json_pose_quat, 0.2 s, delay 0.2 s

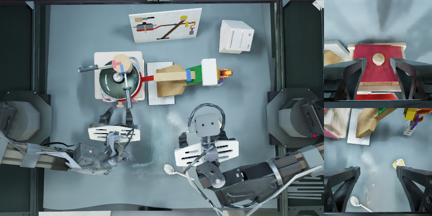R -39 -103 189, 47 6 -88, 14 -99 0, 60. L 29 130 64, 64 -1 -76, 3 100 1, 41. Camera 0 2 848, 5 -1 -100, -1 -100 1
{"right": {"position": [-0.039, -0.103, 0.189], "rotation": [0.015, -0.968, -0.070, -0.242], "gripper": 0.060}, "left": {"position": [0.029, 0.130, 0.064], "rotation": [0.343, 0.015, 0.939, 0.000], "gripper": 0.041}}

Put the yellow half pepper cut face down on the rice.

{"right": {"position": [-0.051, -0.136, 0.127], "rotation": [0.000, -0.929, -0.084, -0.361], "gripper": 0.061}, "left": {"position": [0.030, 0.130, 0.064], "gripper": 0.042}}
